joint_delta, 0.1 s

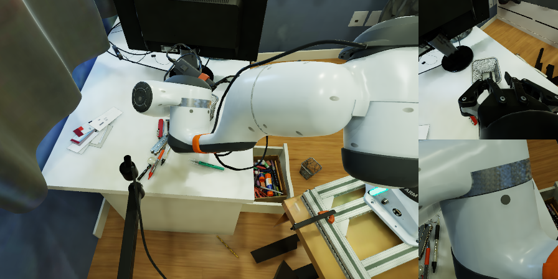R joints 98 57 -50 -96 -1 123 -56, 457 432 138, 43 -56 -71, -87 -48 -14, 40. Camera -115 606 800, 54 -18 -83, -32 -95 0

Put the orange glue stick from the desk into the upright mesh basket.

R449503550595572394539512
